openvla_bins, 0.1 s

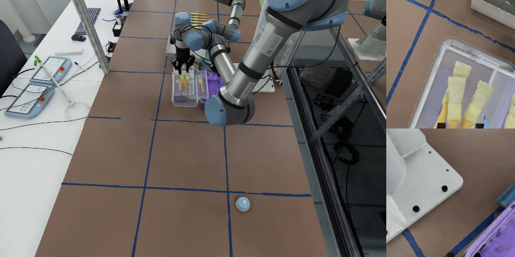R 178 -360 1391, 31 74 60, -66 62 -43, 23. L -55 -335 1235, -1 56 83, 92 -31 22, 38. Camera 1009, 2 -56 -83

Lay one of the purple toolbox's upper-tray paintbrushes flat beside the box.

128 128 129 128 128 128 0 128 128 128 128 128 128 111
